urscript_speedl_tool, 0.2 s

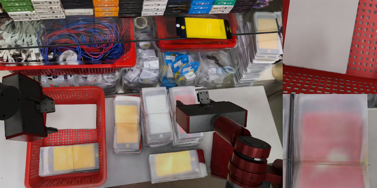R 233 637 183, -6 85 52, 99 0 12, 78. L -177 675 148, 31 95 5, 23 -3 -97, 78. Camera 781, 12 94 31, 99 -12 0

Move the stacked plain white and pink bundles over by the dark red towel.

speedl(in_tool([0.000, 0.000, 0.000, 0.00, 0.00, 0.00]), a=5) # right
rq_move(0) # right
speedl(in_tool([0.014, -0.024, -0.003, 0.03, 0.12, 0.38]), a=5) # left
rq_move(1) # left
